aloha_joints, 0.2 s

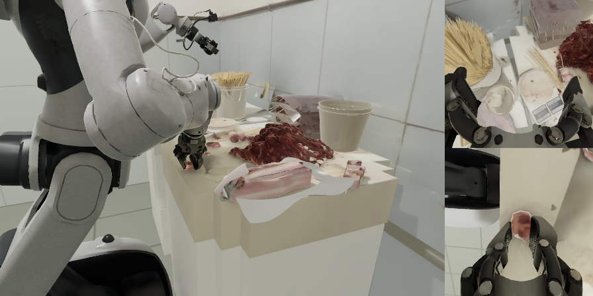R joints -71 -46 35 -120 -59 -36 65, 207 -65 13, -4 40 -91, 99 10 0, 25. L joints 79 -53 -111 -124 38 -6 -77, 461 350 330, 78 -20 -59, -27 -96 -2, 121. Camera 14 -831 355, 35 87 -34, 93 -37 0
[1.371, -0.923, -1.942, -2.166, 0.656, -0.110, -1.339, 1.00, -1.242, -0.799, 0.616, -2.088, -1.037, -0.629, 1.128, 0.21]

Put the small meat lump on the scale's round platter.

[1.371, -0.923, -1.942, -2.166, 0.656, -0.110, -1.339, 1.00, -1.233, -0.775, 0.636, -2.134, -0.985, -0.623, 1.167, 0.00]
